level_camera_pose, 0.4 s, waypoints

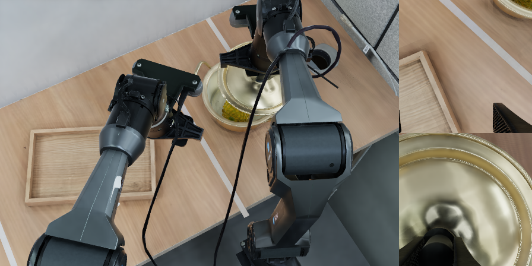R 119 837 511, -1 99 14, 100 0 7, 22. L -68 828 387, 6 97 23, 95 1 -32, 68. Camera 979, 0 91 42, 100 0 0
R530709378499599514600500507022 L483707347506597523595501468068

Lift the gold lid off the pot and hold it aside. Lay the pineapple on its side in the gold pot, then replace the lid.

R522719378497599514599500516000 L477704341505596526596503471068
